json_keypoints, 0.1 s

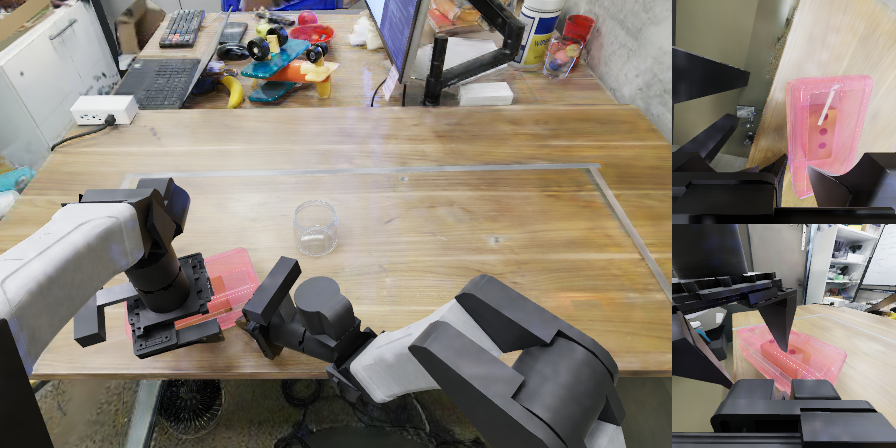R 370 187 24, 44 88 -20, 89 -45 1, 0. L 354 216 82, 10 6 -99, 94 34 11, 74. Camera 14 36 631, 68 0 -73, -2 -100 -1
{"right": {"points": [317.0, 81.8, 47.8, 360.8, 191.3, 23.5, 378.6, 182.4, 23.6]}, "left": {"points": [342.8, 209.0, 200.9, 398.0, 231.6, 86.7, 310.4, 200.1, 76.5]}}

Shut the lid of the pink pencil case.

{"right": {"points": [316.9, 81.8, 47.9, 360.6, 191.3, 23.5, 378.5, 182.4, 23.7]}, "left": {"points": [344.7, 204.6, 177.4, 399.5, 226.2, 62.7, 311.7, 194.1, 53.2]}}
